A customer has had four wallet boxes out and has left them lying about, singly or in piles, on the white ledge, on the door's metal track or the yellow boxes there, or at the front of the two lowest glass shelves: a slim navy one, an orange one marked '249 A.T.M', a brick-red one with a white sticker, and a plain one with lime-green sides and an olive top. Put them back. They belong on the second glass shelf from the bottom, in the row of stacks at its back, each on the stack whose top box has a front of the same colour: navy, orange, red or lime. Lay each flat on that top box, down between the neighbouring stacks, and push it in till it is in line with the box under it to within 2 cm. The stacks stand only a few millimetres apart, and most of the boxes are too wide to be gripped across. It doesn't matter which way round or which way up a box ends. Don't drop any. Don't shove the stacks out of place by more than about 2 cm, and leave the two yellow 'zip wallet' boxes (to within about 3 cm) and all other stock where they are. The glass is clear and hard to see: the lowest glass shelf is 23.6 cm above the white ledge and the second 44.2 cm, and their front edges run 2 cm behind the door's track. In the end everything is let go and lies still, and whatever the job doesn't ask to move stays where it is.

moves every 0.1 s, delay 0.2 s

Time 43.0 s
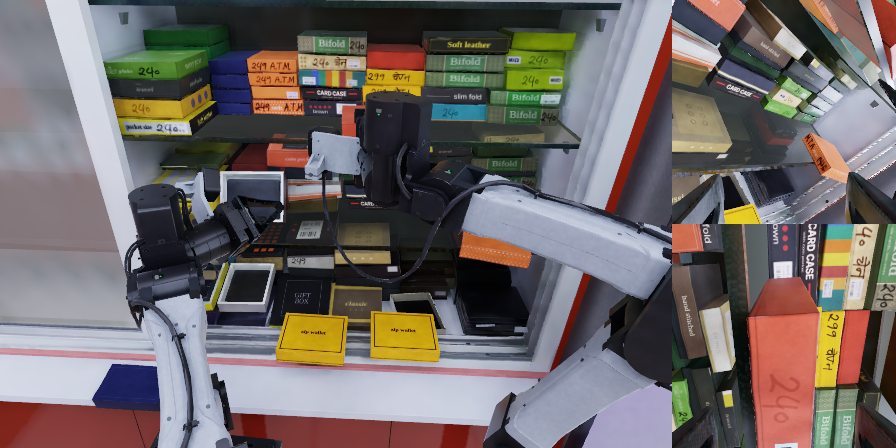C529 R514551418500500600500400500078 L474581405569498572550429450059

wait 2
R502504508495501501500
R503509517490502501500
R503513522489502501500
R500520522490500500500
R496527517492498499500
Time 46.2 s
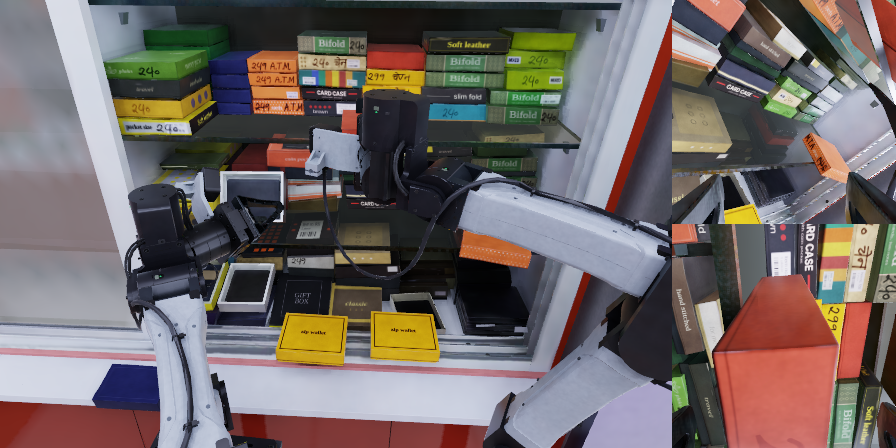C529 R515551419503500600501400500090 L474581405569498572550429450059

hold
R501498499
hold
hold
hold
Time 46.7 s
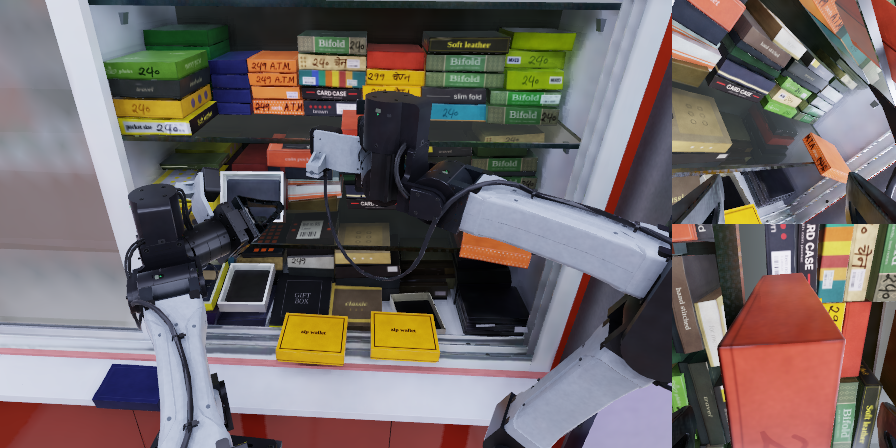C529 R515551419503499600501400499090 L474581405569498572550429450059

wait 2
R500501501499500500460
R499501501499500500460
R499501501500500500460
R499501500500500500460
R499501500500500500460
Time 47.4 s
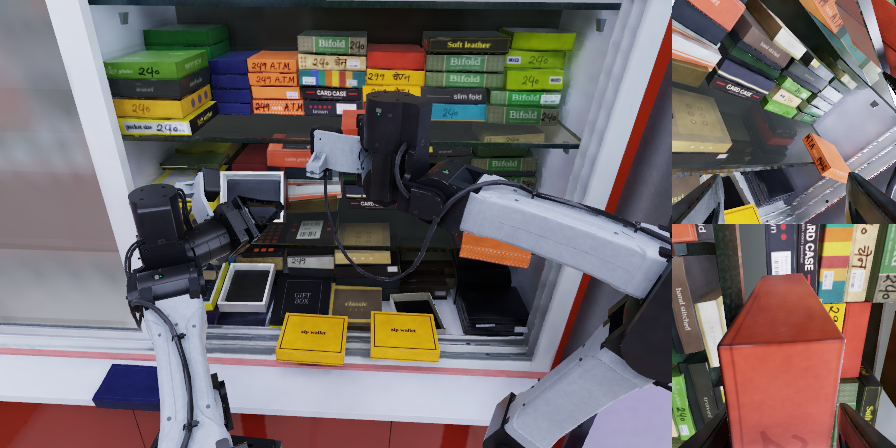C529 R515551419503499600500400499046 L474581405569498572550429450059

R499500500500500500471
R499500500500500500471
R499500500500500500472
R502489500500499500490
R505477500500497500490
R511465502501494500490
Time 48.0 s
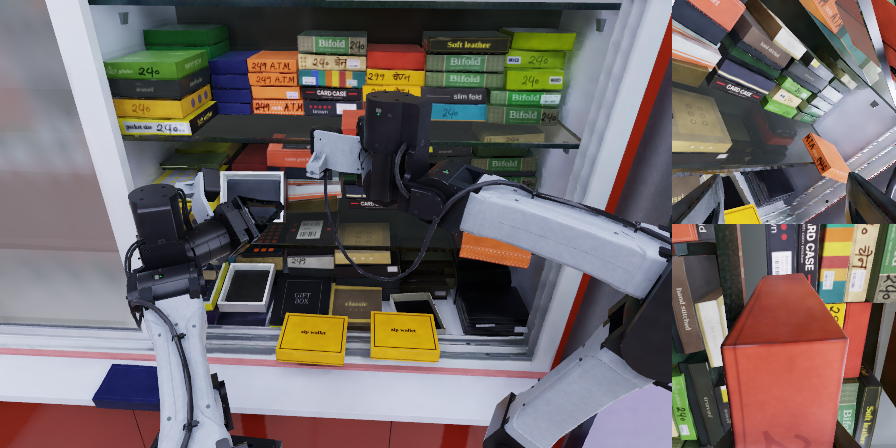C529 R515551419503499600500400499029 L474581405569498572550429450059

R516455504503491502490
R518454505503488501490
R516455504503486500490
R514454502503484499490
R511456502503483498490
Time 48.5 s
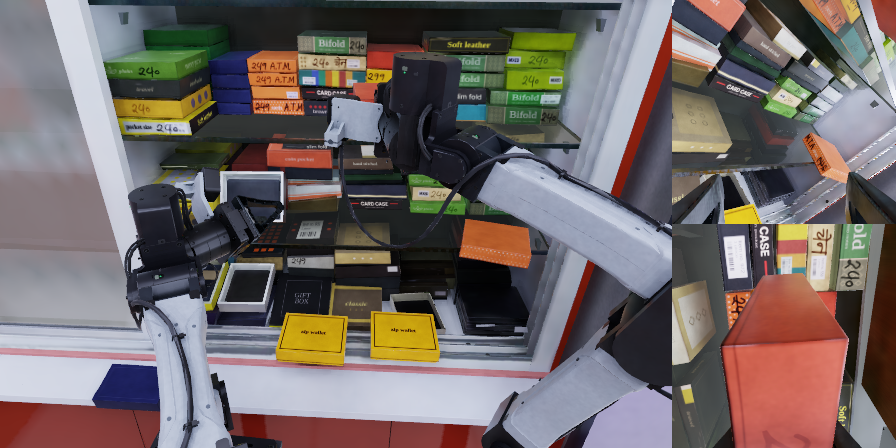C529 R522539422498498600502400498029 L474581405569498572550429450059

R508458504502482497490
R506462504502481497490
R498477502501485497490
R492490498500488497490
R487499496499491498490
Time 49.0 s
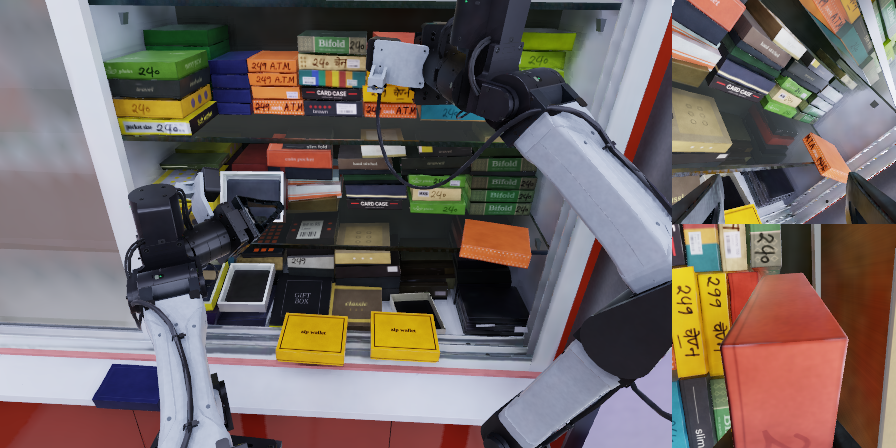C529 R532521425485493599503400494029 L474581405569499572550429450059

R491497497500494499490
R495492497502497500490
R498489496504498501490
R500488496504499501490
R500491497503499501490
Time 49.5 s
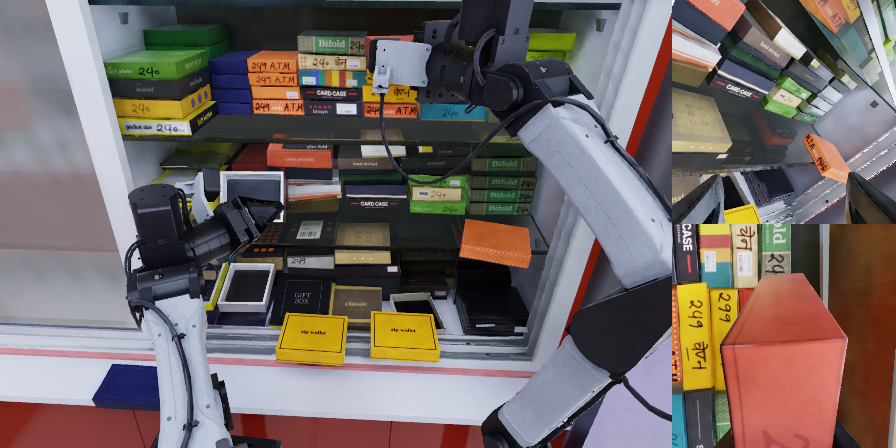C529 R529522425477497597501400497029 L474581405569499572550429450059

R501491497503500501490
R501494498
R500497499
hold
hold
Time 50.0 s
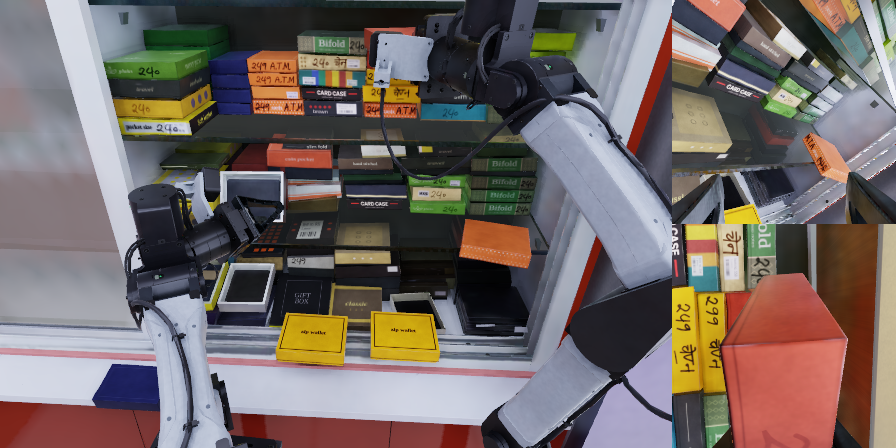C529 R529519424475495597502400495029 L474581405569499572550429450059

hold
hold
R501502501
R501502500
hold
R501502500
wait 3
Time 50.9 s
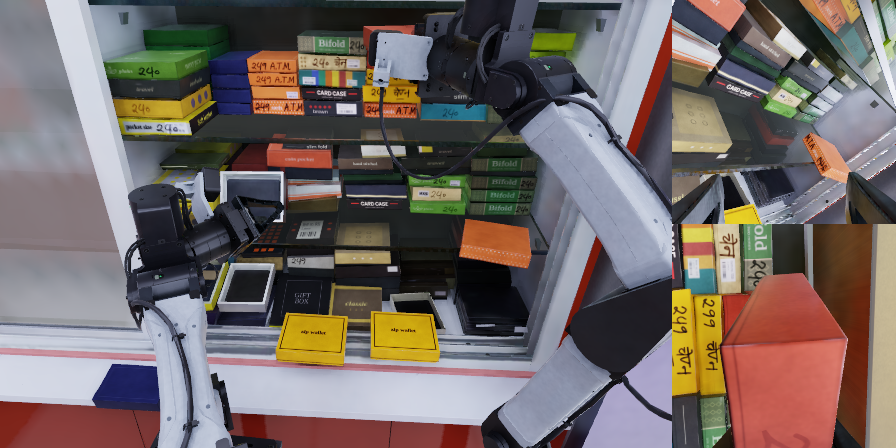C529 R529519424475494597502400494029 L474581405569499572550429450059

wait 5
R500500508
R500499516501499500490
R500498522
R499497526
R499497523501497499490
R503494517502497500490
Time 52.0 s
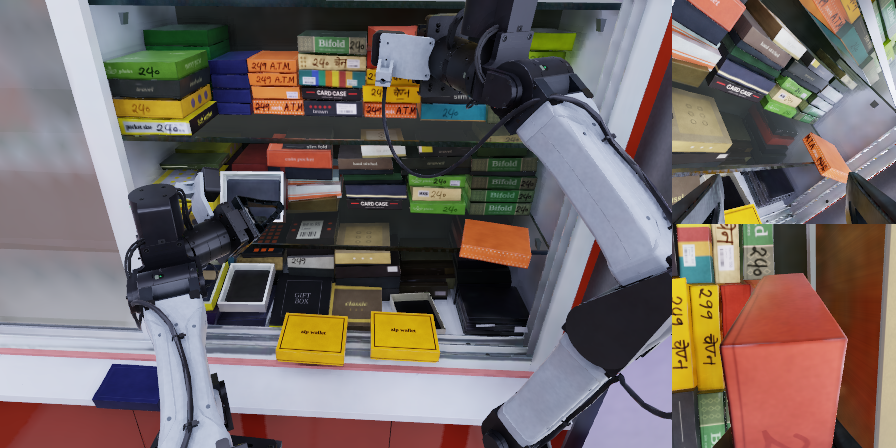C529 R530520428477494597502400494029 L474581405569499572550429450059

R506493509503498500490
R508491504503500501490
R508492502503503501490
R511493502503506501490
R508494504503511501490
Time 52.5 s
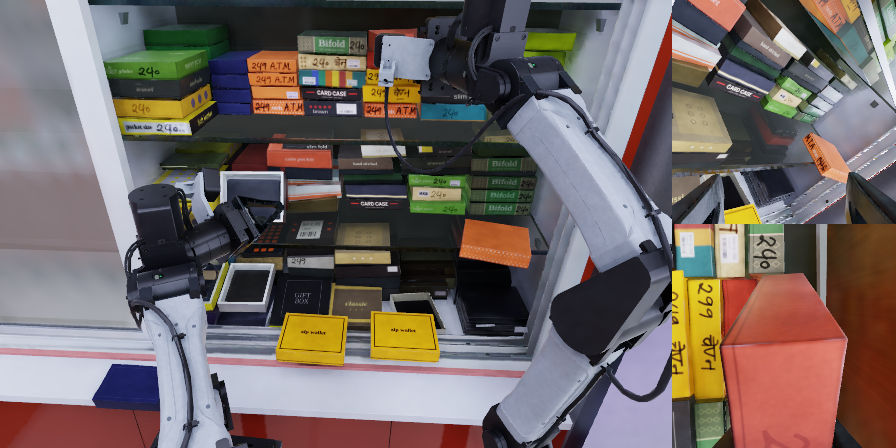C529 R531521433476495597501400495029 L474581405569499572550429450059

R504494506502516501490
R503495511502519501490
R502497516501520501490
R502497521501517501490
R502496523501515501490
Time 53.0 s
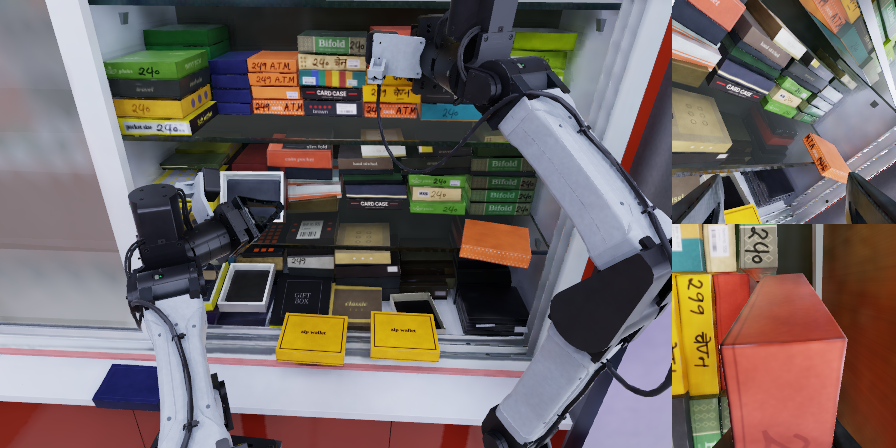C529 R530520434485494599501400494029 L474581405569499572550429450059

R502495523502513501490
R501494523502512501490
R502495523502509500490
R502496522501507500490
R503497520501505500490
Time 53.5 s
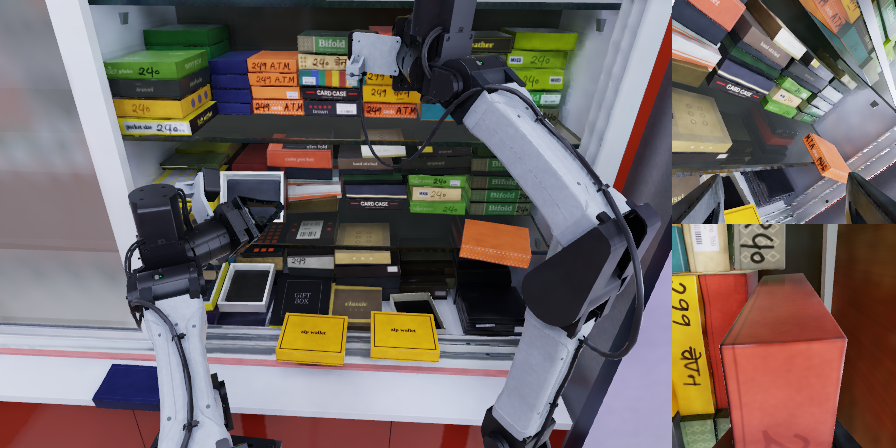C529 R528521443500493600500400493029 L474581405569499572550429450059

R502496513
R503498512
R502498511
R501498513
R500499514
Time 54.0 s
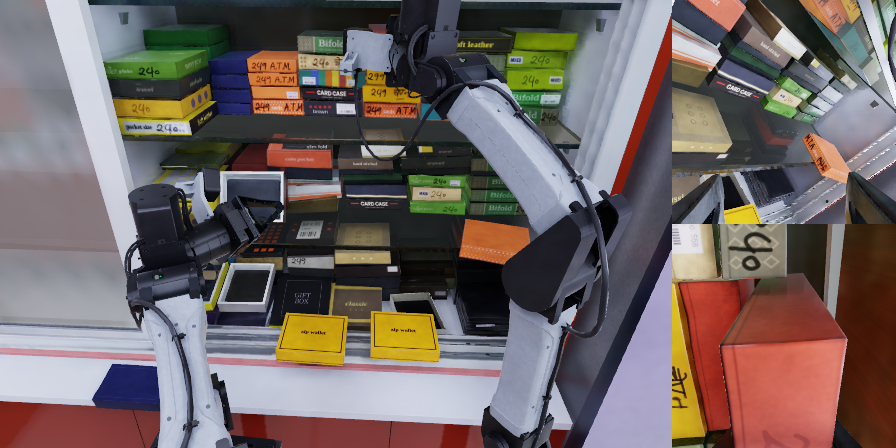C529 R528520448504493600500400493029 L474581405569499572550429450059

R499500515
R499500515
R499499511
R499499508
R499499506
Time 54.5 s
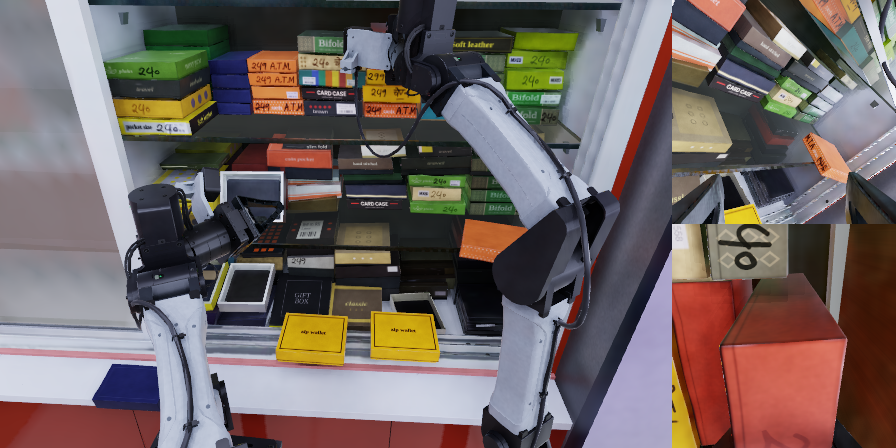C529 R528520452506493600500400493029 L474581405569499572550429450059

R499499505
R499499505
R499500505
R499500505
R498502503
R498501502
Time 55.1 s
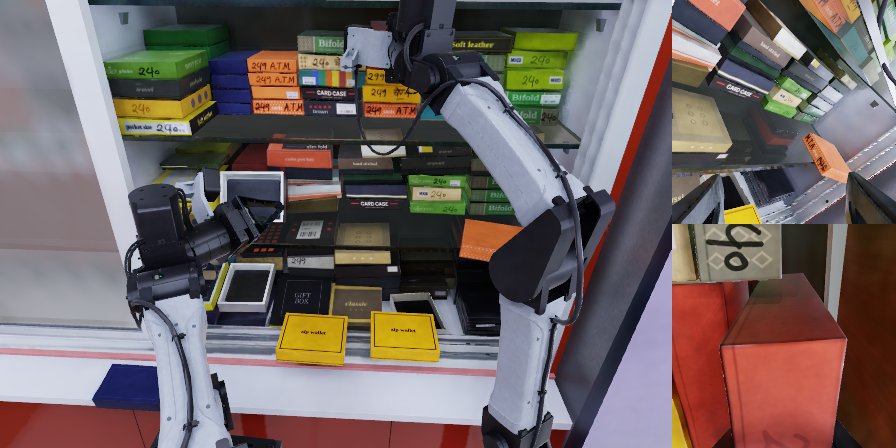C529 R528520453506492600500400492029 L474581405569499572550429450059

R498502500
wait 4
R500501500500501500521
R500501500500501500521
R501501500500501500519
R501502501
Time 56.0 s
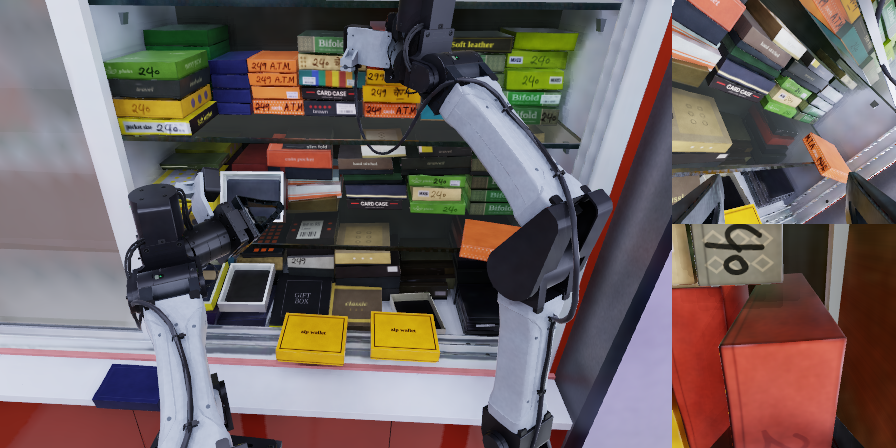C529 R528520453505492600500400492039 L474581405569499572550429450059

R501502501
R500502501
R500505495
R500508489
R499507475
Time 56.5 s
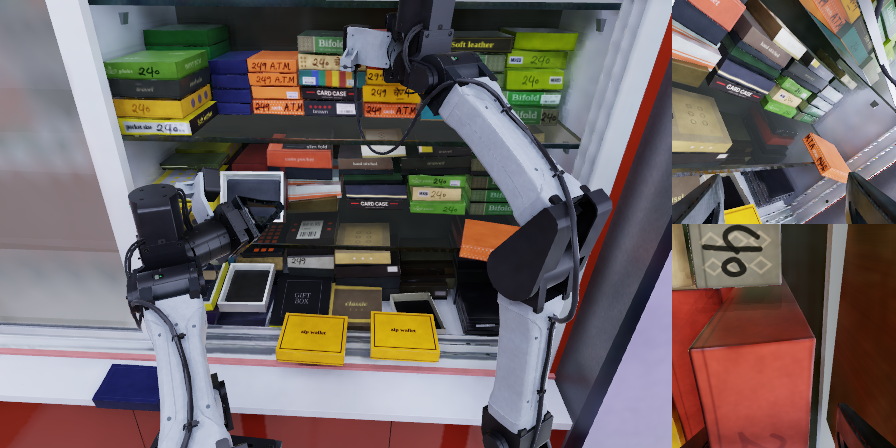C529 R528520454505491599500400491049 L474581405569499572550429450059

R499498460
R501491456
R503490460503501502500
R505488474507502501500
R503490486510502500500
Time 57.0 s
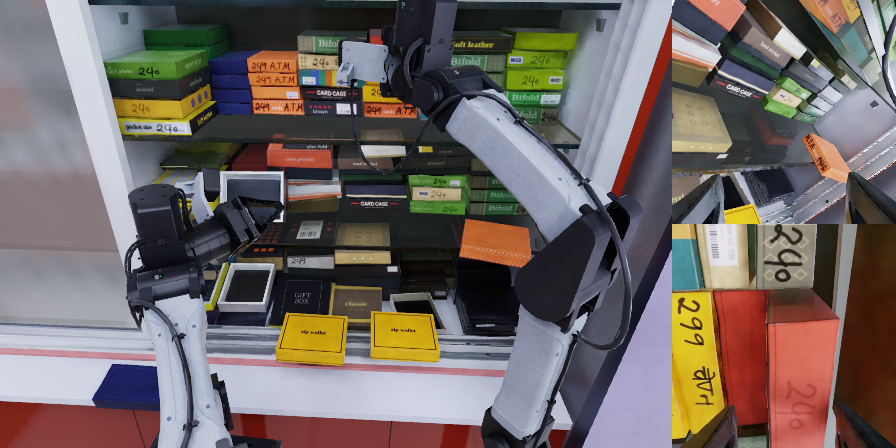C529 R526523444504492600499400492049 L474581405569499572550429450059

R501487492515502499500
R499481492520501499500
R500475489521501500500
R502470486521500501500
R505471492516500502500
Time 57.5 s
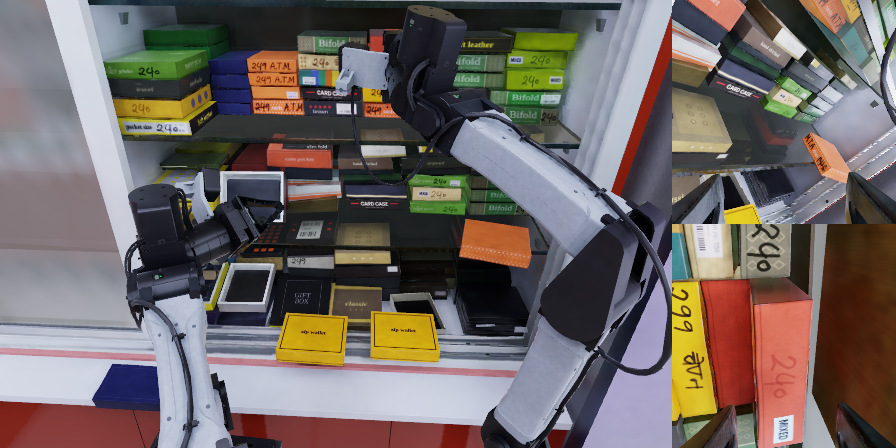C529 R526523441505480598497402480049 L474581405569499572550429450059

R505477500511499502500
R504483511506499501500
R502490521503498500500
R498495519
R495499519500497499500
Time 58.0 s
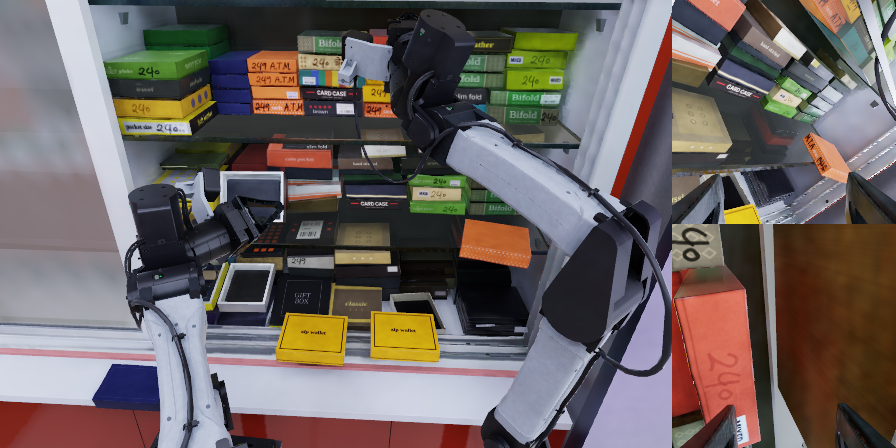C529 R528515441508466594499406466049 L474581405569499572550429450059

R495498516500497500500
R497497517500497500500
R497499514
R497501512499497500500
R496501512499497500500
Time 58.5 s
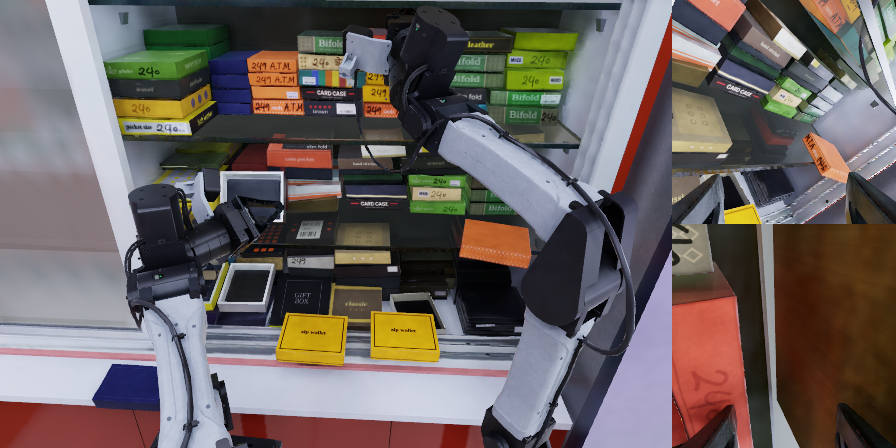C529 R528514447508464593498407464049 L474581405569499572550429450059

R497501513
R496502514
R496503514
R496504513498498500500
R496504511498498500500
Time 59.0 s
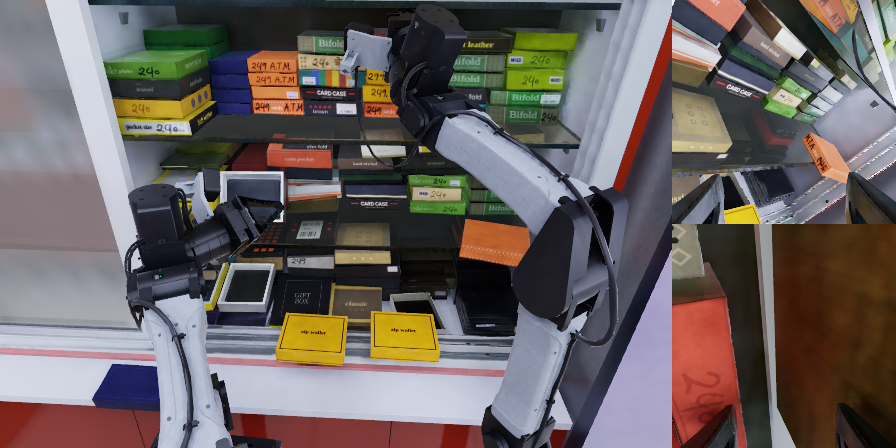C529 R528514450507463593499407463049 L474581405569499572550429450059

R496504508498498500500
R497504507498498500500
R497504506498498500500
R497504506498498500500
R497504506498498500500
R496504505498498499500
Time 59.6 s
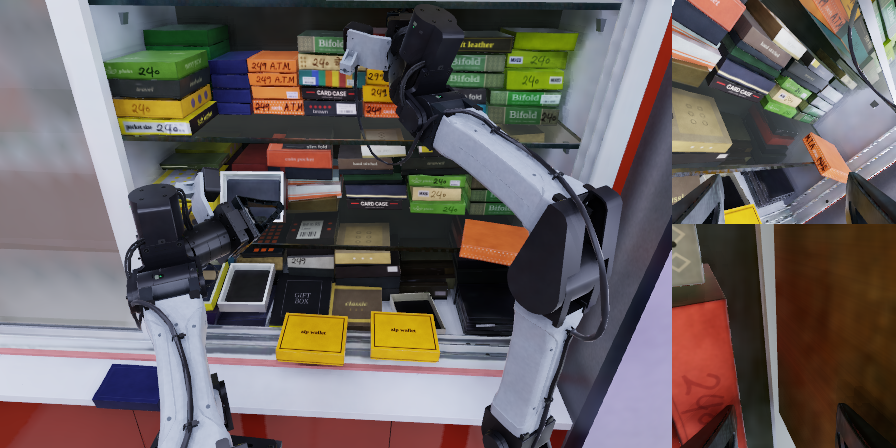C529 R528514452507463593499407463049 L474581405569499572550429450059

R497504504
R497504503
R499502502
hold
hold
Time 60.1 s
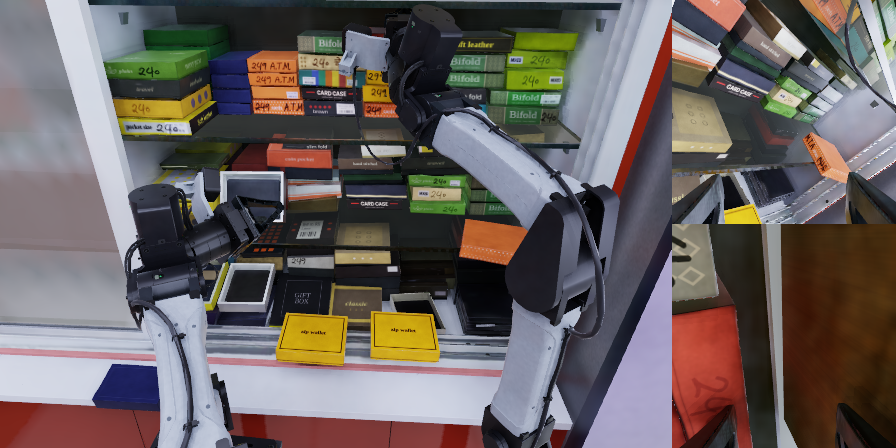C529 R527514453505464593499407464049 L474581405569499572550429450059

hold
hold
R502500485500502501500 L501501500505501505500
R503501470500504501500 L501502500510501510500
R504501464501505501500 L501502500511501511500
R501501455501500500500 L501503500513501513500
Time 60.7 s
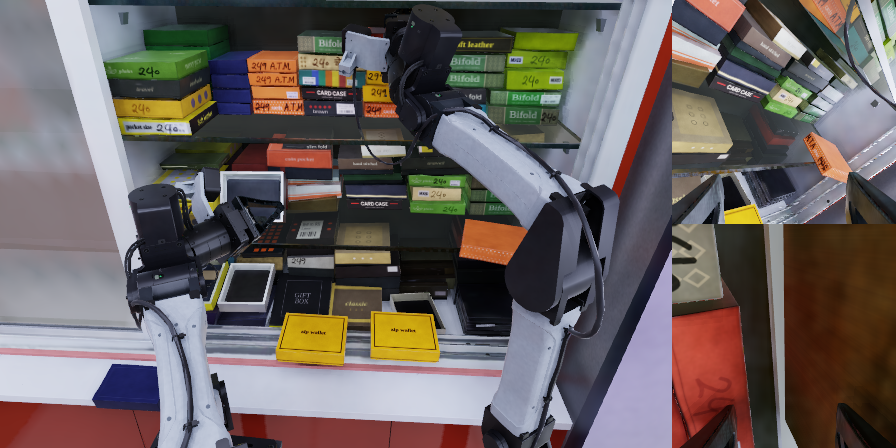C529 R527516453505465594499406465049 L474581405569498572551431449059

R501500451502495500500 L501503500515501514500
R501503456501494499500 L502504500514501513500
R507507458499491498500 L502504500515501514500
R512514461496488497500 L502502499517501515500
R512518468495488497500 L502500499516501514500
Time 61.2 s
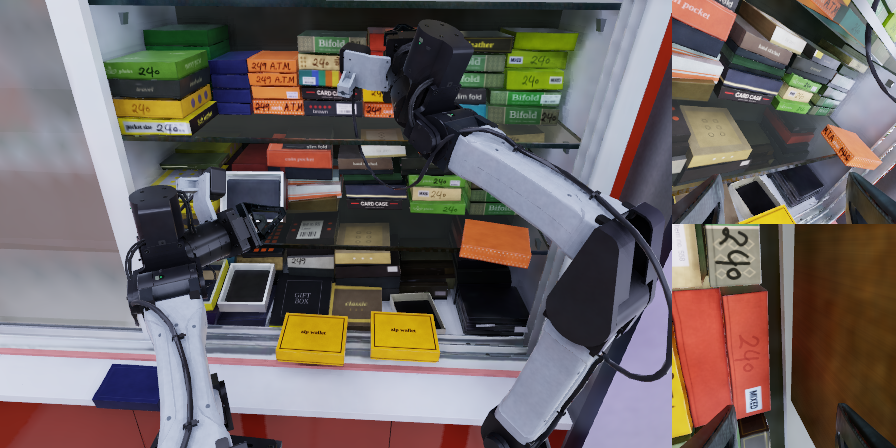C529 R526520440500468595498405468049 L474582405570499572560447440059

R516518468495488498500 L502500499517501514500
R518520469496489499500 L502500499517501515500
R517525471495490499500 L502501499517501514500
R517526469495490500500 L502501499517501515500
R516525468496489500500 L502501499517501515500
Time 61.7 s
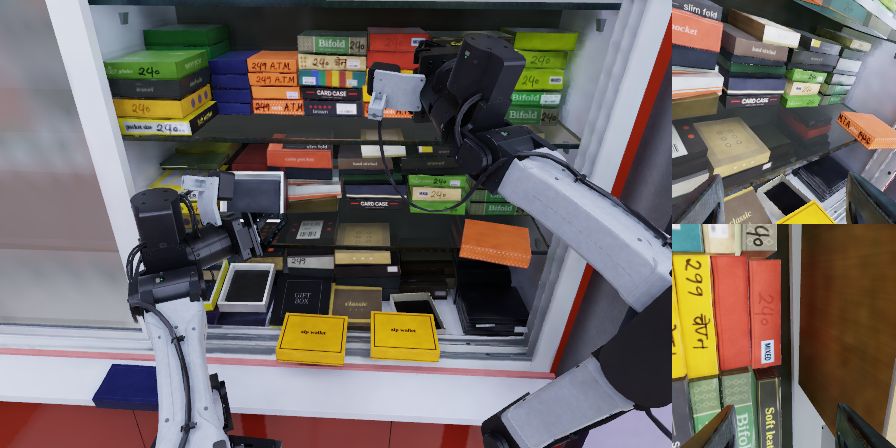C529 R534526428488474596499404473049 L474582405571499571567468433059

R514525470496490500500 L502501499516501514500
R512528471496490500500 L502501499517501515500
R510531471496489500500 L502502500518501515500
R509531475496490500500 L502501500516501514500
R508533475496491499500 L502501499517501514500
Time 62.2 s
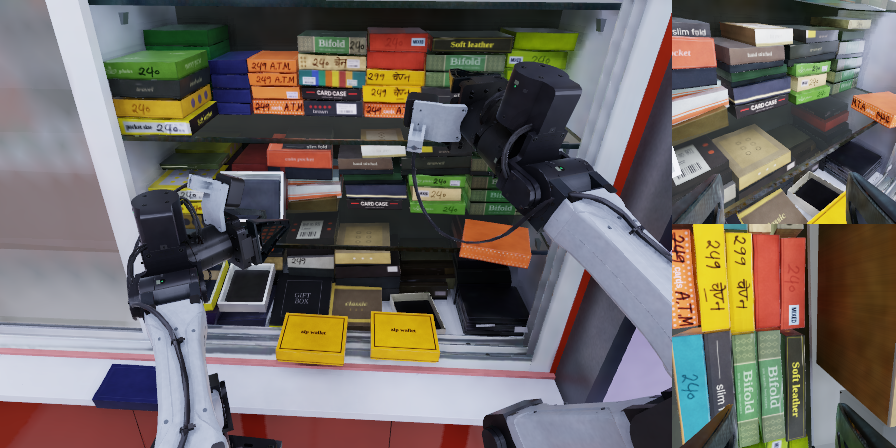C529 R543535417480478596501402478049 L474582405571498570570492429059

R507534475496491499500 L502501499517500515500
R506534477496492498500 L502501499516500514500
R506537478495492498500 L502502500516500514500
R503538480494491498500 L501503501516500514500
R503540482494492499500 L501503501515500514500
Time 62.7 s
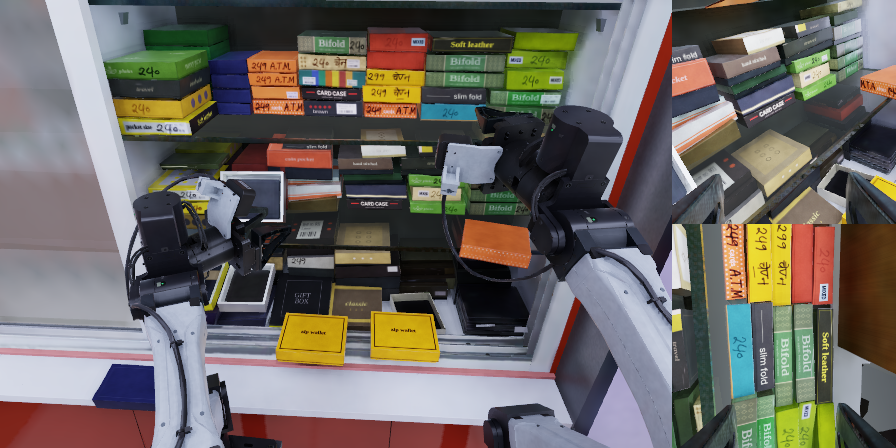C529 R551546407476482595500402482049 L475582404573498569568517429059

R501541482494492499500 L501502501516500514500
R500542481494492500500 L501502500517500515500
R500539483495493500500 L501503501516500513500
R500540484495494500500 L501503501516500514500
R500541485495495500500 L501503501516500514500
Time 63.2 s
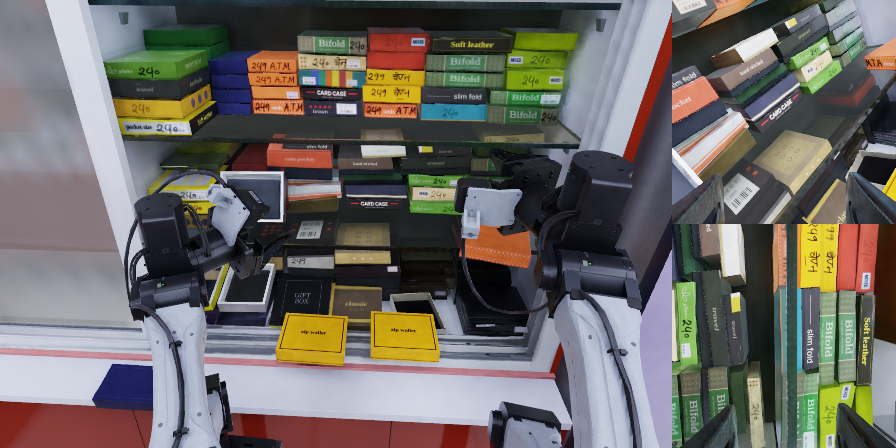C529 R558561401475490596499401489049 L476583404573498568563540433059

R500539486496496500500 L501501500515500513500
R504540488496499500500 L501502501516500513500
R507541490497500500500 L501503501516500514500
R508539492498501500500 L501503501515500513500
R512538495499503499500 L500502500511499509500
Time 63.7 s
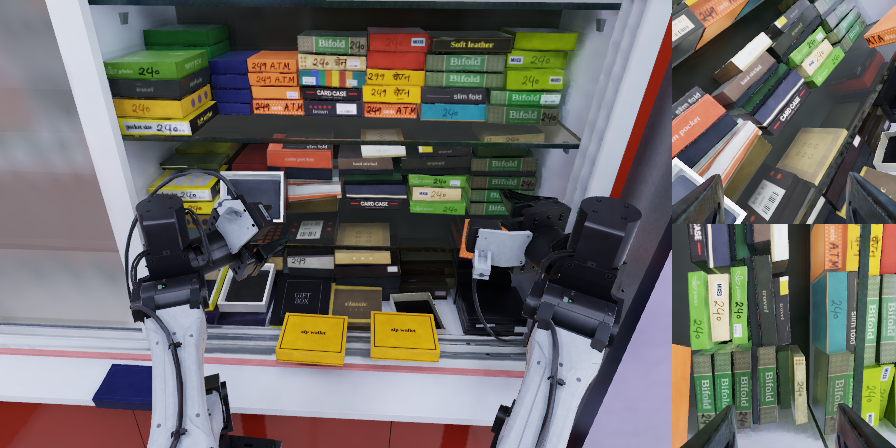C529 R563575397477496597499400495049 L477583404574498567554561442059

R513535496500505497500 L500502500506499506500
R515533497501506496500 L500502501503500503500
R510522497501504496500
R508519498501503496500
R506517499501503496500
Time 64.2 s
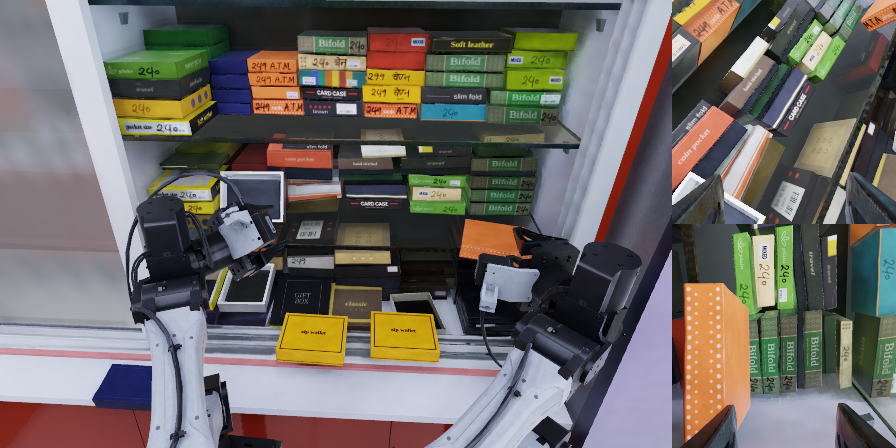C529 R570590396487499599502400499049 L477583403574498567547573450059

R507520499501503497500
R508519499500503498500
R507515499500503497500
R505513499500502497500
R503512500501502497500
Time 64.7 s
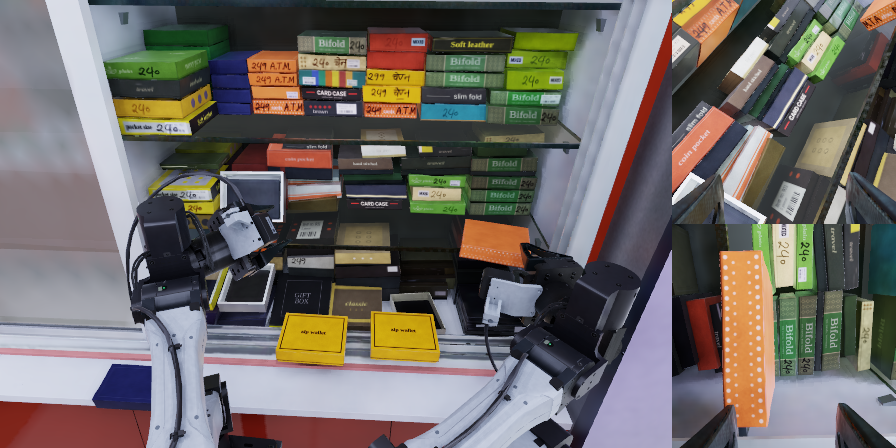C529 R574597396492500600502400500049 L477583403574498567547573450059

R504512500501502497500
R504512500501502497500
R505511500500503498500
R504509499500502498500
R502506499501502498500
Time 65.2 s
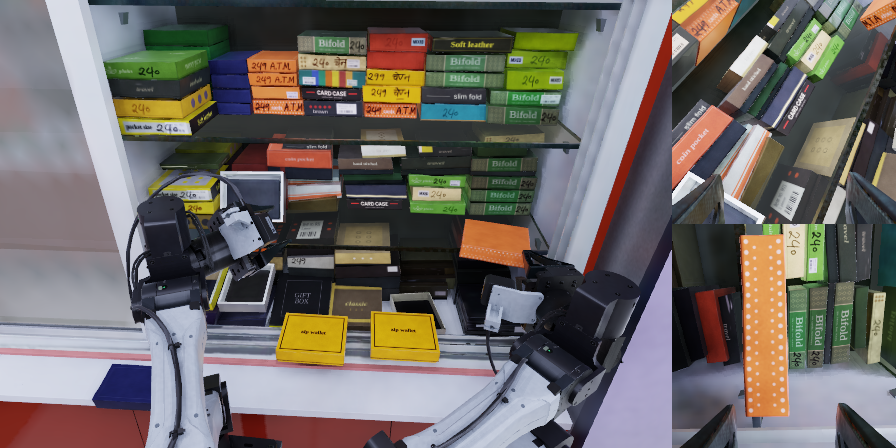C529 R576600396494500600502400500049 L477584404574499567547572450059

R501506499
R500506500
R500505500
R501505500
R501504500
